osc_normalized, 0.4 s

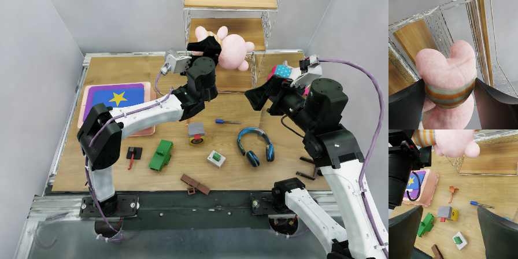R 241 -200 334, 89 40 -23, 26 -84 -47, 82. L 427 -51 342, 98 17 5, 1 -29 96, 67. Camera -167 -19 861, 49 2 -87, -1 -100 -2

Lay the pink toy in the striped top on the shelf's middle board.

[0.000, -0.002, -0.002, 0.000, 0.000, 0.000, -1.00, 0.158, -0.017, 0.003, -0.023, 0.012, -0.015, 0.36]
